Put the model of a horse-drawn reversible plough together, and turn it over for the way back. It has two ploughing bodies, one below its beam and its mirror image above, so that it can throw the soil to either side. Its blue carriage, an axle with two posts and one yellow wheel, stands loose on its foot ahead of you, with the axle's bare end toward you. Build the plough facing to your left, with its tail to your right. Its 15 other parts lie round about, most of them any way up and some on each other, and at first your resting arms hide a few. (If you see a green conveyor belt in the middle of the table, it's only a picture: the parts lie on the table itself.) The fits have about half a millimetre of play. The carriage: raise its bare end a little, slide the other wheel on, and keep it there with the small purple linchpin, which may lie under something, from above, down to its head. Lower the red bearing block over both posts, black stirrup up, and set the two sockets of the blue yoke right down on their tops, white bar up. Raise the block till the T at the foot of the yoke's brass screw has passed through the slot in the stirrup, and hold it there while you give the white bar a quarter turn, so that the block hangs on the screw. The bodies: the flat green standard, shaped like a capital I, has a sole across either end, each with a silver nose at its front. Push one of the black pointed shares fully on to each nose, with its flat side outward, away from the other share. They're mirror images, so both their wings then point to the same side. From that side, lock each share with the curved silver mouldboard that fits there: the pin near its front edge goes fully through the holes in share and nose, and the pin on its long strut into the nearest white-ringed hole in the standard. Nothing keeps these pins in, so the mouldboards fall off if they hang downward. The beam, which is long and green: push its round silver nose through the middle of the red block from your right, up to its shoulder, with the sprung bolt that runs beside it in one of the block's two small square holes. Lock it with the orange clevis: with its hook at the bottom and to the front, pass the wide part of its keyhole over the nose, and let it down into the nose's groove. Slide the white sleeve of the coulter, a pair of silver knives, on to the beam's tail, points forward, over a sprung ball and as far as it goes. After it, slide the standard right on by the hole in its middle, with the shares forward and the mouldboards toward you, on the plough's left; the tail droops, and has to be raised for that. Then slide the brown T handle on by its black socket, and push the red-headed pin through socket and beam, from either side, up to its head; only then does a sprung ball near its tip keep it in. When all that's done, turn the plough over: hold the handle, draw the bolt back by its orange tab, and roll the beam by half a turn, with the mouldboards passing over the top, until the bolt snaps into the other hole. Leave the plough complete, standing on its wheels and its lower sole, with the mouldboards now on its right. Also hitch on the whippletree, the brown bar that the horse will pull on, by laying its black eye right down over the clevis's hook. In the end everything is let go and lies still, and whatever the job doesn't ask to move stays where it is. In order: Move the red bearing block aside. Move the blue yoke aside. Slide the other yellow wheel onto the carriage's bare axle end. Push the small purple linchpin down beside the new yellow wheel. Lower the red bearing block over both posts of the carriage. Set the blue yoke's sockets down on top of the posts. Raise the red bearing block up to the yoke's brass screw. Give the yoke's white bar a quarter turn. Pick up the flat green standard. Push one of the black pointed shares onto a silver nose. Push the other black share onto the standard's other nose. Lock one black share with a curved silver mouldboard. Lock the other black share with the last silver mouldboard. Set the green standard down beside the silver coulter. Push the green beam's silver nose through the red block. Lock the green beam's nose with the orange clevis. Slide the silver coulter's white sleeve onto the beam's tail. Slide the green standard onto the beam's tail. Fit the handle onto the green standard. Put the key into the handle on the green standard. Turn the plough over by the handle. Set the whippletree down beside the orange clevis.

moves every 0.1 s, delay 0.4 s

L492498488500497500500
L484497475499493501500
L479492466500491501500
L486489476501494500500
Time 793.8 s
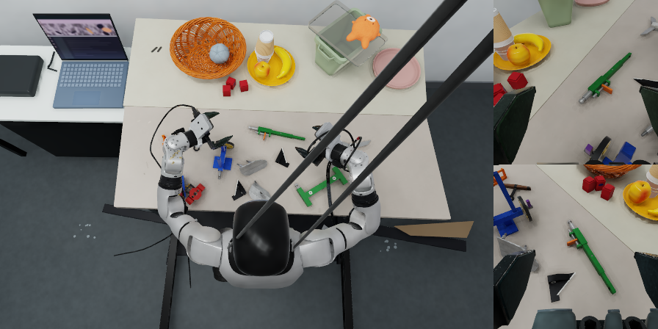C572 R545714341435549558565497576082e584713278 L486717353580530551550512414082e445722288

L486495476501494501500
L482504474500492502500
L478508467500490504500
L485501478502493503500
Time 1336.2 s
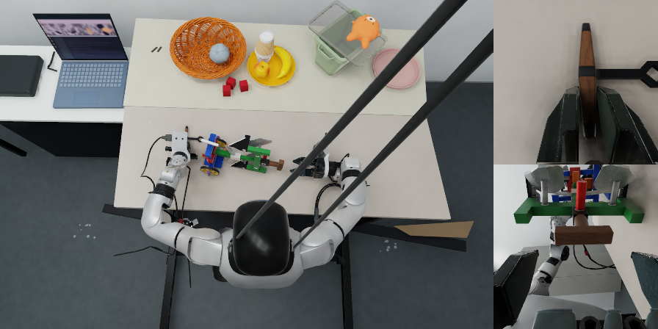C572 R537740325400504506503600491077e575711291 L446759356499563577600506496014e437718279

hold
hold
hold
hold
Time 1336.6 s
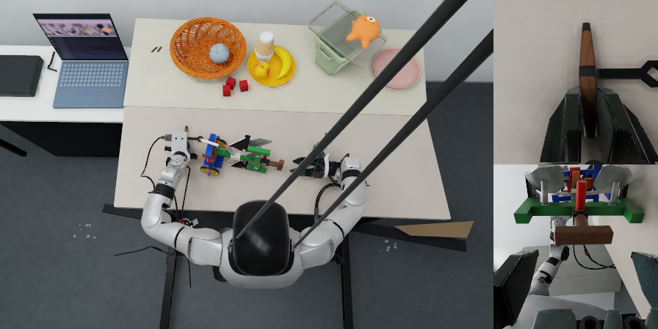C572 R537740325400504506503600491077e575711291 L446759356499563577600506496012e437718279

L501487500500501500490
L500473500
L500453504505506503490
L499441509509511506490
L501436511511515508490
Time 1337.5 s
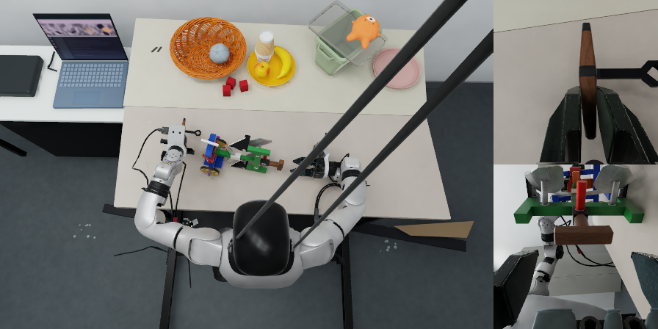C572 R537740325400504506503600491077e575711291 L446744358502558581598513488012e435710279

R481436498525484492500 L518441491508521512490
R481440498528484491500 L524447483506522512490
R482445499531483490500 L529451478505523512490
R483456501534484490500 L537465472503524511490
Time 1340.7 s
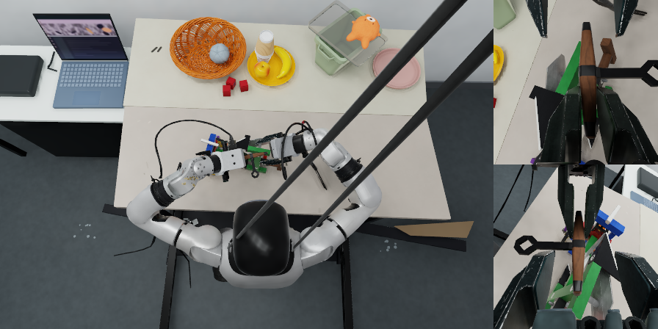C572 R509705325415552499478466592049e578692292 L503710323574557537520533408012e435695282

R496509500
R496509500
R495509499
R495509499
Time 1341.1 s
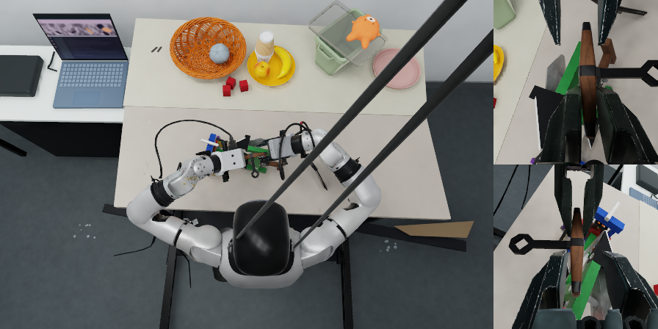C572 R508706326415553501479466592028e577693292 L503710323574557537520533408012e435695282

R496509499
R496508499
R497506499499499500472
R498504499499499500472
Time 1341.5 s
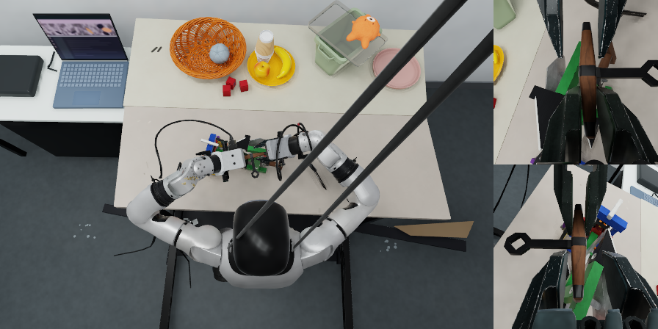C572 R507709326415553501480466592028e577694293 L503710323574557537520533408012e435695282

R499502499499500500485
R499502499500499499488
R499502499500499500488
R499501500500500500489
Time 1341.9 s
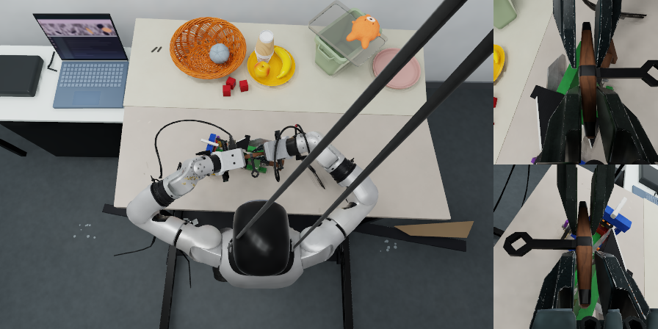C572 R506711326415553500479466592014e577695293 L503710324574556537521534408012e435695282

hold
hold
hold
hold
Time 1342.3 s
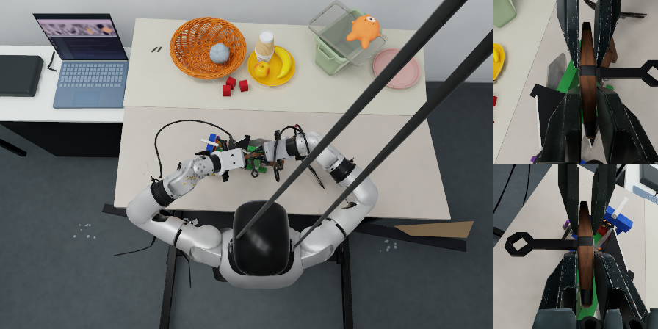C572 R505711326415553500479467592012e577695293 L502711324573557537521533408012e435695282

L500499500501500500517
L501499500501500500517
L500499500501500500513
L498501501
L498501501
L498502501
L499502501
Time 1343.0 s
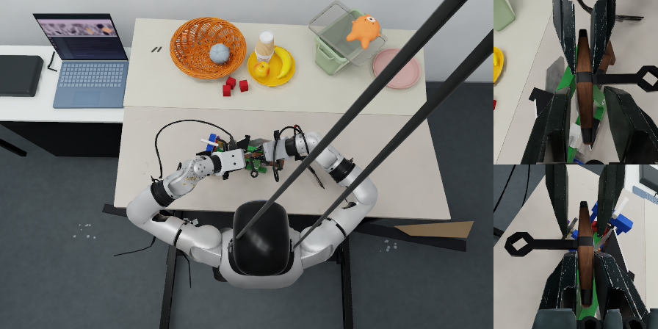C572 R505711326415553500479467592012e576695293 L503710323574556536520534408026e435695282

L497499499
L495497498
L490492494
L486488491
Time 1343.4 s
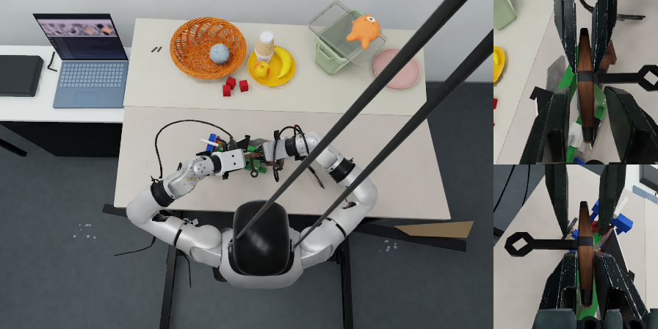C572 R505711326415553500479467592012e576695293 L503710323574556537520534408027e435695282

L484484490
L484483490
L484482490
L483483491
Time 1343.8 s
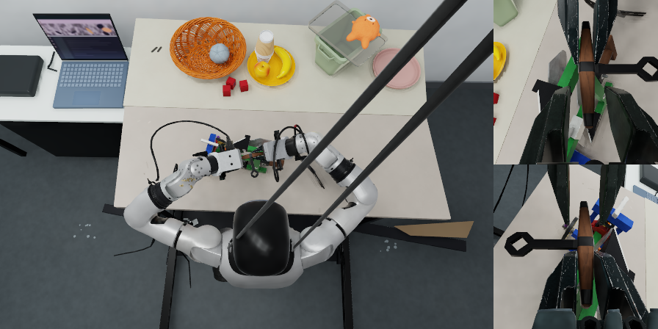C572 R505711326415553500479467592012e576695293 L500709323573557538521534408027e434694279

L492486494
L499491497501502498500
L502496499
hold
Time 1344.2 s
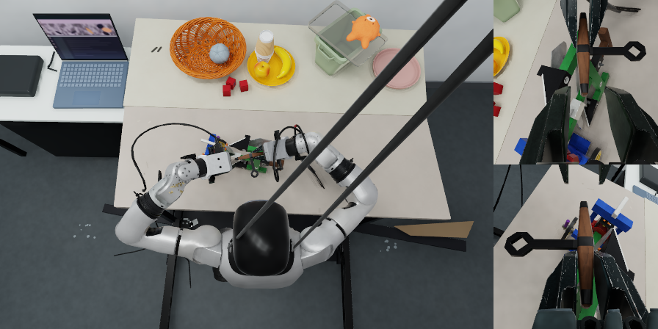C572 R505711326415553500479467592012e576695293 L493705319572558538521533408027e432689270

hold
hold
hold
hold
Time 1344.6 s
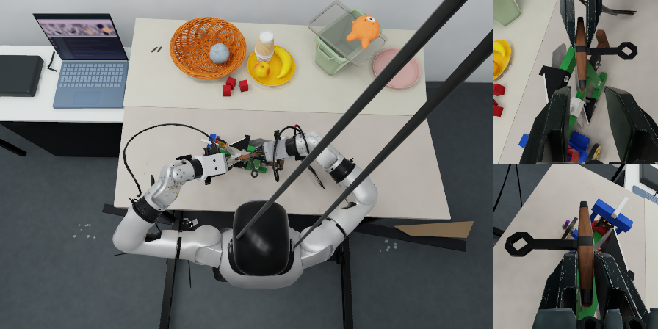C572 R505711326415553500479467592012e576695293 L492702318573557537520534408027e432686265

hold
hold
R499501502497500494490 L503507505497500494540
R497502504495500489490 L505513510495500490540
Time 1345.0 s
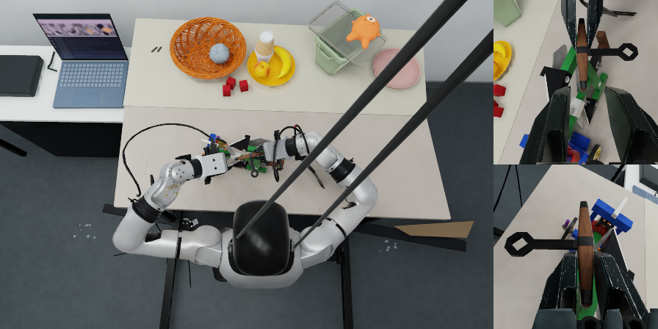C572 R505711326415553500479467592012e576695293 L492702318574557537520534408027e432686265

R497505505494500487490 L507515512495500488540
R500509505495502491490 L505508508498500492521
R501509505496502492490 L504507507499500494509
R500507504496501493490 L503506507499500495500
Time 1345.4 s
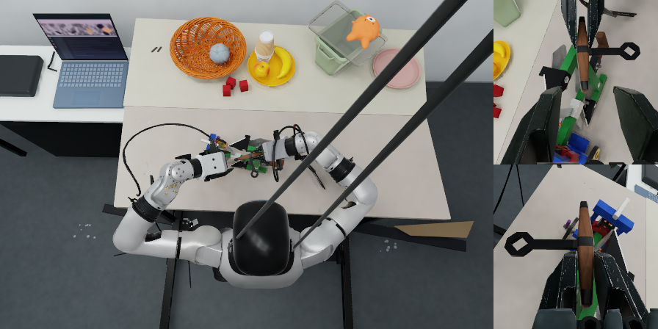C572 R505711325416555499478467592012e576694294 L492703318574556536521533408040e432686265

R499505504496501493490 L503507507498500494500
R500505504497501493490 L502506506498500495500
R500505504497501494490 L503506506499500495500
R500506504497501494490 L503506505499500496500
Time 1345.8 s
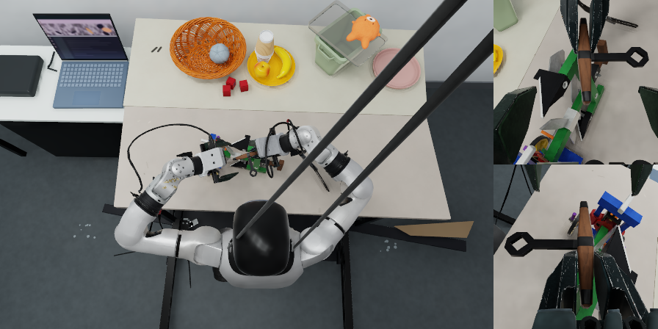C572 R504711326423564496474475593012e572691297 L494707321581548533524524406080e431690268

R500506504497501494490 L503506505499500496500
R500505504498501495490 L503504503
R500504503499501497490 L502502502
R501503502
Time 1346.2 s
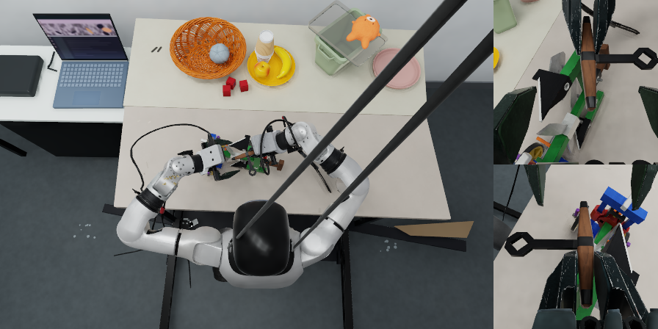C572 R503711327428569493472480594012e569689299 L495710324584543532526519405080e431693270

R501503501
R501503501 L502499499
R500503501 L502499499
R500502501 L502499499
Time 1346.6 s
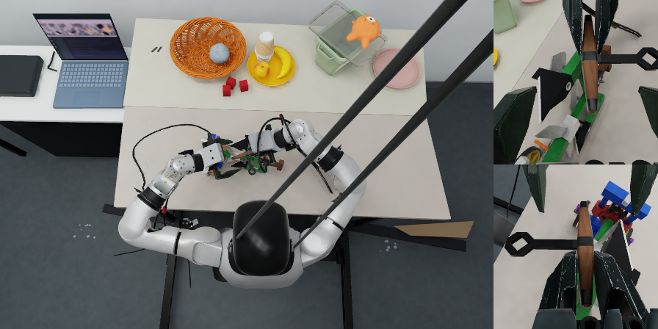C572 R503712327430571492472483594012e568688300 L495711325585541532527517405080e431695271

L501499499
hold
hold
hold
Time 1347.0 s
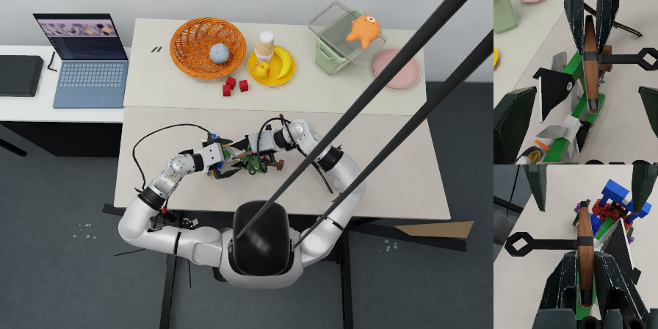C572 R503712327431572492472483595012e567688300 L495711325585541532527517405080e431695272

L501499499500500500460
L502500498500500500460
L503500498500500500460
L503501498500499500480
L504502500499499500492
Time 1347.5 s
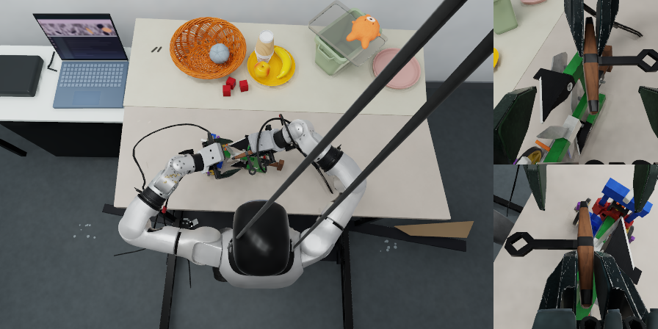C572 R503713328431572492472483595012e567688300 L495711325585541532527517405080e431695272

L506503500
L507504502
L506506502
L506506502
